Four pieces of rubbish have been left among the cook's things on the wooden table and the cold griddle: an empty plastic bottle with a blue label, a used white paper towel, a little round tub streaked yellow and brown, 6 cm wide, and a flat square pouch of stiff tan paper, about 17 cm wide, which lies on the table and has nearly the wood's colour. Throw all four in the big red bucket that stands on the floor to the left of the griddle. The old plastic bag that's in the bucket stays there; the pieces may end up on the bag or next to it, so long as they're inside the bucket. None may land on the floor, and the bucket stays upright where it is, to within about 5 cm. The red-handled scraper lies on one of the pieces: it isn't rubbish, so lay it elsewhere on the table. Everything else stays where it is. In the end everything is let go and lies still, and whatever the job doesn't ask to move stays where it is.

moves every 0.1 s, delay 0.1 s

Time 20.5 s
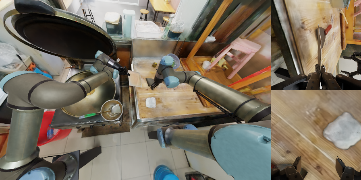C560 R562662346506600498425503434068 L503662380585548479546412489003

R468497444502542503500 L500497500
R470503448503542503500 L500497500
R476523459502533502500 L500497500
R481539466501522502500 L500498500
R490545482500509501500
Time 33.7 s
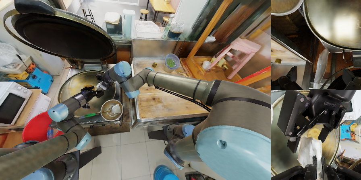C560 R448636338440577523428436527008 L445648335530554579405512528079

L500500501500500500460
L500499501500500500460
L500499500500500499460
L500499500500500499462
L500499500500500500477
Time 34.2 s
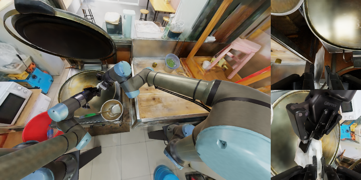C560 R448636338440577523428436527008 L445648335530554579405512528016

L500500500500500500490
L500500500500500500490
L500500500500500500490
hold
hold
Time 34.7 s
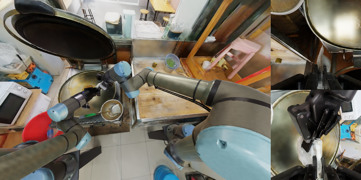C560 R448636338440577523428436527008 L445648335530554579405512528009

hold
hold
hold
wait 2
R500499500500500500532
R500499500500500500532 L500499500
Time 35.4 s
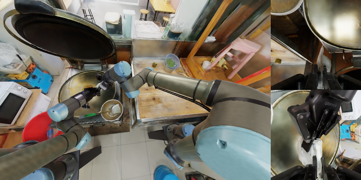C560 R448636338440577523428436527008 L445648335530554579405512528009

R508489497500500500532
R515479494500500500520
R538468500499501499507 L489501494499500500490
R554465508497503498500 L478502488497500501490
R566480529495507496500 L453504477494499502490
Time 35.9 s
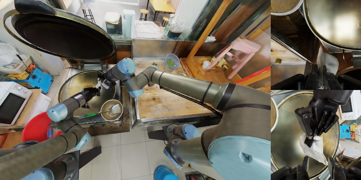C560 R456629337441577523428437528040 L443648334530555578405512528009

R564499543494510494500 L439505471492499503490
R563515555493511493500 L425509467491499503490
R563515555493511493500 L424511468491499503490
R562514556493510493500 L422514470492499502490
R562515556493510492500 L422515471492499502490
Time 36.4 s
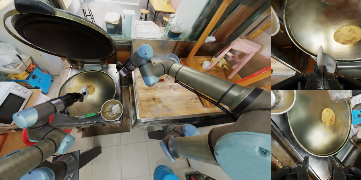C560 R485630358452585523428447545040 L415652321527565571404511525009

R563515557493510492540 L421518473492499503490
R563515557493511493540 L421518475492499503490
R563515557493511493540 L421517476492499503490
R562516556493511493534 L422518476491499502490
R562516556493510492521 L422519476491498503490
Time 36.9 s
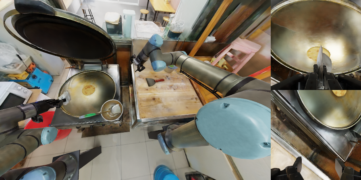C560 R513637384466592519431462562073 L380659308523574563403511523009

R562516556493511493508 L422519476492498503490
R563515557493511493500 L421519476492499503490
R563516556493511493500 L421519476491499503490
R563516556493510492500 L422519476491499502490
R562516556493510492500 L422520475492499502490
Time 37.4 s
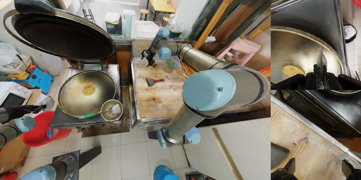C560 R541644409480597513439477576087 L345667297518583552402509520009

R563516556494510493500 L422521476493499502490
R563516556494510493500 L422523476493499503490
R562521555494510493500 L424526476492499503490
R560525554493510493500 L424529475492499502490
R553540546493510494500 L426534476492499502490
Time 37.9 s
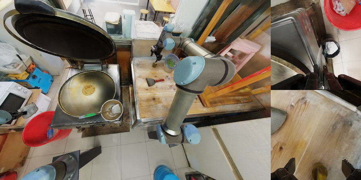C560 R568652435494600506450492586087 L310677286514589543402508517009

R545550540494509494500 L427537476491499503490
R525550522497505497500 L432543477490499503490
R511542511 L434547478489499503490
R501523500 L441556480489498503490
R501511500 L447562481488498504490
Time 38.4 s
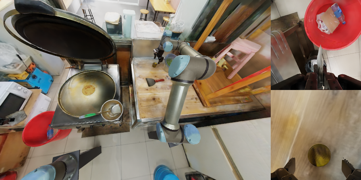C560 R582671447500600500458500591087 L279695276510595529401506515009

L461572484487498504490
L471577488487499504490
L485583492488499503490
L490584495490499503490
L495585495491499503490
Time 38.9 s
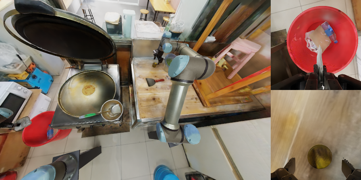C560 R582673447500600500458500591087 L264728270504599511401503512009

L495584496492499503490
L497584496493499502490
L497584497495499501490
L499583498
L500582499
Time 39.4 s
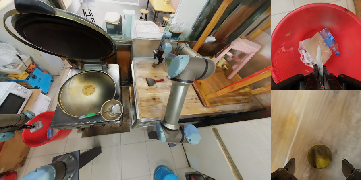C560 R582672447500600500458500591087 L262766269500600500401500510009

L502565499
L501549499
L501524499
L501511499
L501501499
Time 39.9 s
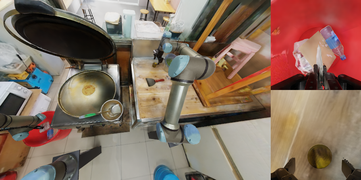C560 R582672447500600500458500591087 L262789269500600500401500510009

hold
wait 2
R499508502 L500500499500500500540
R498517504 L500500499500500500540
R498526504 L502488500500500500540
R498529501 L503476500500500500540
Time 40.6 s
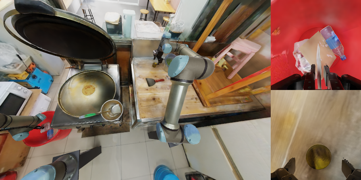C560 R582675448500600501458499591087 L262789268501600500401501510025

R499527500 L506448502500500500540
R499524499 L507431503500500500540
R499515499499500500460 L509416504500500500532
R499508499499500500460 L509415504500500501520
R499502500499500500460 L510413504500500501508
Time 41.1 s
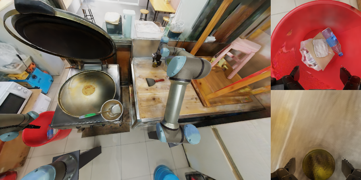C560 R582684448500600500458500591078 L265763269501600500401501510083

R500501500500500500460 L510413504
R500501500500500500460 L509414504
R500502500500500500460 L509414504
R499492500500500500460 L510415504
R499483500 L510414504
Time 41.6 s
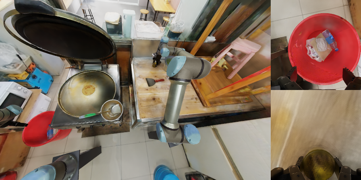C560 R582684448500600500458500591059 L270725271500600500401500510087

R500462500 L510416504
R500448501 L510417503
R500450501 L508436502
R500463501 L505451503
R500482500 L502477502
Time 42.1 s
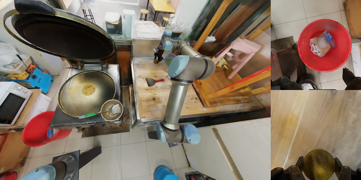C560 R582668448500600500458500591059 L274691272500600499401500510087

R500491500 L501488501
R500498500 L499499500
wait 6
R490496493500497501490 L511496504502502499500
R481493486500494502490 L522492507504503497500
R462486470501486505490 L547485515508506495500
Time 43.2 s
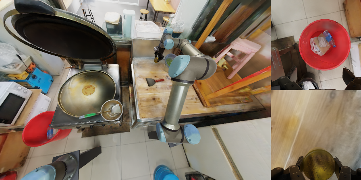C560 R580664447499600500457499590059 L276686273501600501401501511087

R450481460502481507490 L562480520510508494500
R440478451503477509490 L575476524512511493500
R438478450503477509490 L575474525512511492500
R437480449503477509490 L577474525513511492500
R436481449503477509490 L577474525513510492500
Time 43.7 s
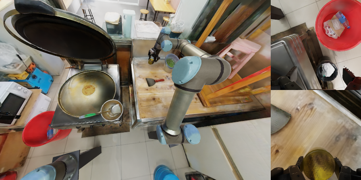C560 R557655428487599501432490573059 L304676283512598516404507525087

R436483449502477509490 L577474524513511493500
R436484448502477509490 L577474524512511493500
R436487448502477508490 L577474524512511493500
R436488447503477509490 L577475524512510492500
R435490448503477509490 L577474524513510492500
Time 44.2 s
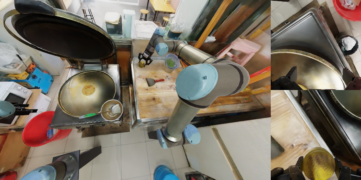C560 R529648404473596497413477544059 L338664295527591532410511543087

R435491447503477509490 L577475524513511492500
R435493447502477508490 L578474524513511492500
R435494447502477508490 L578474524512511492500
R436496447502478509490 L577474523512510492500
R435497446503478509490 L577474523512511492500
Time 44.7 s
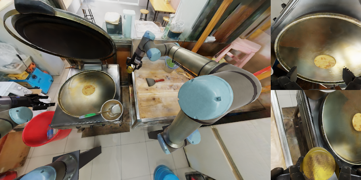C560 R500644380462592489407463510059 L373652306543579544420511559087

R436497446503477509490 L577475523512511492500
R435497446503477509490 L578475523512511493500
R436497447502477509490 L577475523512510493500
R435498447502477509490 L577475522512511492500
R436498449502477508490 L575476522512511492500
